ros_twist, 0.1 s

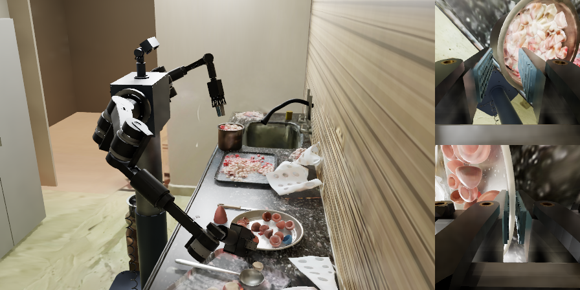R 519 -501 27, 30 72 -63, -24 -58 -78, 6. L 296 635 203, 24 -22 -95, 71 -63 32, 26. Camera 522 -1713 857, -10 93 -34, 99 11 0

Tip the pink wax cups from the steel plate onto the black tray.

right_twist: {linear: {x: 0.005, y: -0.001, z: 0.025}, angular: {x: 0.08, y: -0.07, z: 0.00}}
right_gripper: {position: 0.000}
left_twist: {linear: {x: 0.037, y: -0.018, z: 0.015}, angular: {x: -0.05, y: 0.13, z: 0.26}}
left_gripper: {position: 0.028}
